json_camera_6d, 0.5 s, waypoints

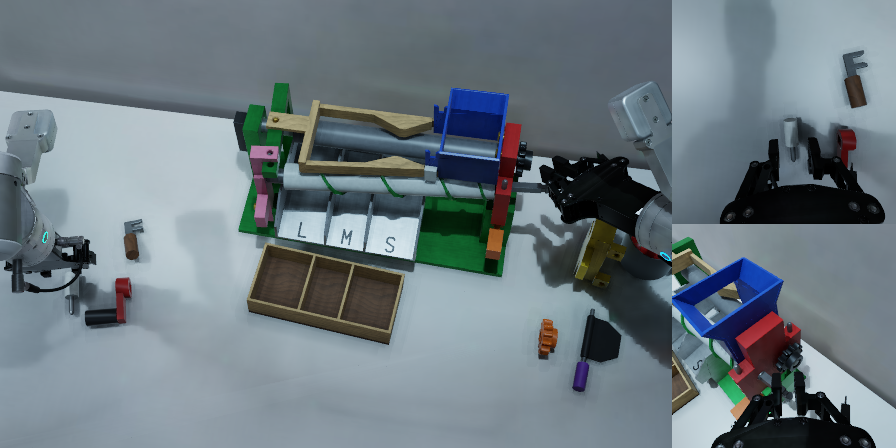R 232 -54 1033, -52 -37 77, 80 -52 29, 11. L -307 46 1098, -3 23 97, 100 -8 5, 26. Camera 1043, 0 -49 -87
{"right": {"position": [0.232, -0.054, 1.033], "rotation": [-0.294, -0.769, -0.567, 0.802, -0.521, 0.292], "gripper": 0.011}, "left": {"position": [-0.307, 0.046, 1.098], "rotation": [-0.093, -0.968, 0.231, 0.995, -0.084, 0.046], "gripper": 0.026}}

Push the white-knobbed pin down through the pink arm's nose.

{"right": {"position": [0.232, -0.054, 1.033], "rotation": [-0.293, -0.769, -0.567, 0.802, -0.521, 0.292], "gripper": 0.010}, "left": {"position": [-0.309, 0.060, 1.144], "rotation": [-0.111, -0.963, 0.244, 0.993, -0.100, 0.058], "gripper": 0.027}}
